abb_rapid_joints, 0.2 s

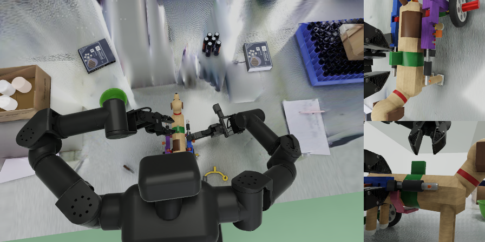R joints -35 -48 60 -77 -82 60 71, 289 -81 133, -26 96 3, 3 5 -100, 23. L joints -81 48 -80 -132 -99 -62 1, 330 -1 216, 10 -55 -83, 99 13 3, 39. Camera 43 -41 1224, 30 -1 -96, -4 -100 -1
T_ROB_R: MoveAbsJ [-35.5,-48.1,59.7,-76.9,-82.1,60.3,70.6], vmax, fine, tool0;
T_ROB_R: g_MoveTo 23.0;
T_ROB_L: MoveAbsJ [-81.4,47.7,-80.0,-132.2,-99.2,-61.6,1.1], vmax, fine, tool0;
T_ROB_L: g_MoveTo 38.7;

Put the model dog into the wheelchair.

T_ROB_R: MoveAbsJ [-35.4,-48.2,59.6,-77.0,-82.1,60.3,70.6], vmax, fine, tool0;
T_ROB_R: g_MoveTo 0.0;
T_ROB_L: MoveAbsJ [-74.1,54.7,-78.8,-137.8,-95.4,-54.7,-11.7], vmax, fine, tool0;
T_ROB_L: g_MoveTo 38.6;
